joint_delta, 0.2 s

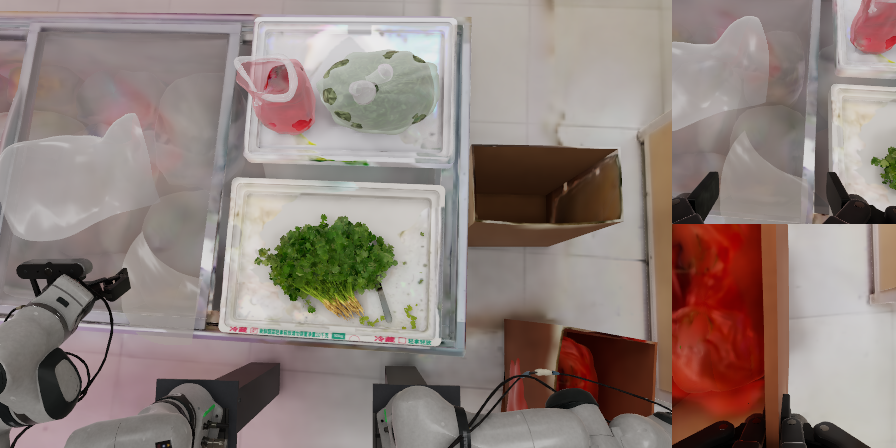R joints -80 88 -31 -62 49 137 -114, -140 -982 -219, 0 0 -100, -14 -99 0, 9. L joints 9 -63 4 -163 -2 128 11, 350 361 394, 48 1 -87, 1 -100 0, 89. Camera 288 -206 1403, 16 8 -98, 1 -100 -8

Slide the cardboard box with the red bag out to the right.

R475522500560473478529492
